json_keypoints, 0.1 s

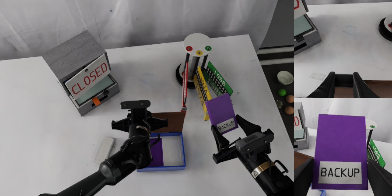R 236 -220 309, 92 29 -25, 30 -95 0, 68. L 347 8 207, 76 -6 -65, -8 -100 0, 22. Camera 3 7 944, 47 -3 -88, -11 -99 -2
{"right": {"points": [125.2, -254.5, 338.6, 222.9, -177.8, 308.6, 249.1, -261.5, 308.4]}, "left": {"points": [255.9, 15.1, 284.7, 345.1, -13.3, 206.8, 348.4, 28.4, 206.6]}}

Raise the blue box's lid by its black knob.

{"right": {"points": [125.2, -254.3, 338.6, 229.0, -197.1, 308.5, 243.0, -242.2, 308.4]}, "left": {"points": [258.8, 15.7, 283.9, 348.1, -11.2, 206.1, 351.1, 26.7, 205.7]}}
